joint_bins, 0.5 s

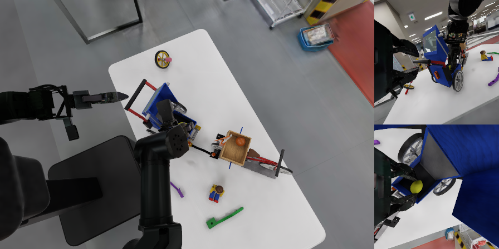R joints -73 -21 89 -90 -38 60 17, 510 16 86, 28 28 -92, 96 -15 24, 44. L joints 47 14 -4 -154 -103 -4 -32, 352 174 257, 91 -13 -38, -31 39 -87, 37. Camera 449 -166 899, 10 22 -97, 91 -42 0

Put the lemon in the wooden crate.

91 83 130 84 121 141 162 0 128 128 128 128 128 128 128 104
